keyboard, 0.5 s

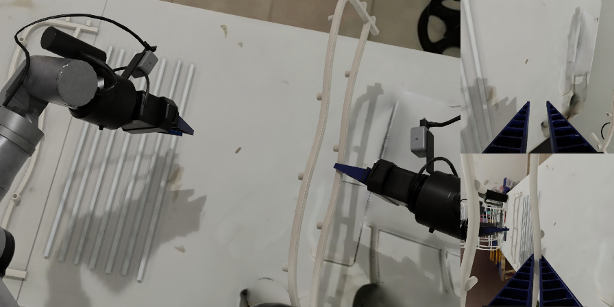R 194 953 254, -70 50 51, 56 83 -4, 9. L -85 983 330, 63 78 2, 77 -62 -14, 26. Camera 1162, 0 96 28, 100 0 0

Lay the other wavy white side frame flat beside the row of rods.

R> a95 r10 w35 i6 j26 x9 L> d30 r64 w9 i1 q4 l28 z5
